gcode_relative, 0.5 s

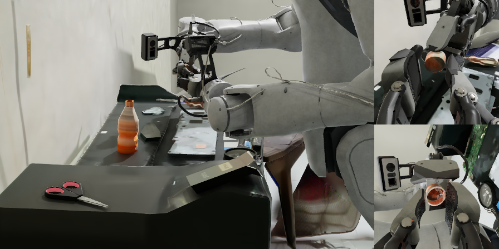R 340 -36 230, -3 99 -15, 9 -15 -98, 23. L 330 -19 226, 52 -84 17, -85 -53 1, 24. Camera 165 1321 511, 12 -95 -30, -99 -12 0

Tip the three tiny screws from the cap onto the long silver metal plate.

T1 G91 G1 X-0.8 Y-0.3 Z-0.1 A-0.2 B0.1 C0.0 S54.6
T2 G91 G1 X-0.2 Y0.0 Z1.6 A-0.4 B0.0 C0.0 S14.4
